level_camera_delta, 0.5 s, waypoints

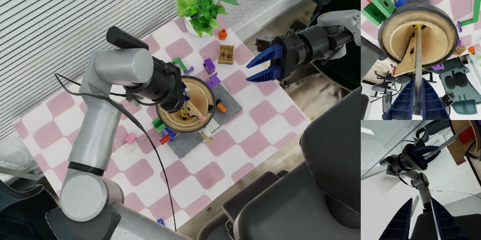R 181 808 332, -86 -19 -47, 12 82 -56, 34. L 18 866 293, 50 86 8, -15 -1 99, 12. Camera 1120, 0 97 25, 100 0 0

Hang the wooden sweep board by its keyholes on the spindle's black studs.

R500500500500500500499 L499506499500500500488
